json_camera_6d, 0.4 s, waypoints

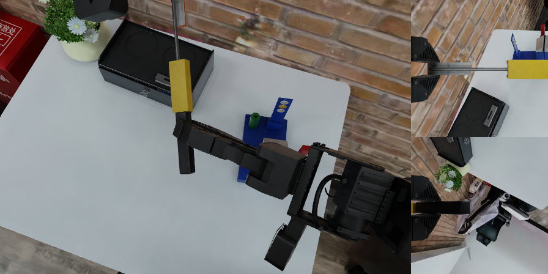R -29 -12 518, -84 -37 39, -43 3 -90, 18. L -48 -234 520, 43 -3 90, -90 7 43, 20. Camera 771, 0 -38 -93
{"right": {"position": [-0.029, -0.012, 0.518], "rotation": [-0.323, 0.928, 0.185, -0.432, 0.029, -0.901], "gripper": 0.018}, "left": {"position": [-0.048, -0.234, 0.520], "rotation": [0.078, 0.997, -0.003, -0.898, 0.072, 0.434], "gripper": 0.020}}

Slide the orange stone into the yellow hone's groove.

{"right": {"position": [-0.028, -0.012, 0.518], "rotation": [-0.323, 0.928, 0.185, -0.431, 0.029, -0.902], "gripper": 0.000}, "left": {"position": [-0.046, -0.193, 0.520], "rotation": [0.078, 0.997, -0.002, -0.899, 0.071, 0.433], "gripper": 0.000}}
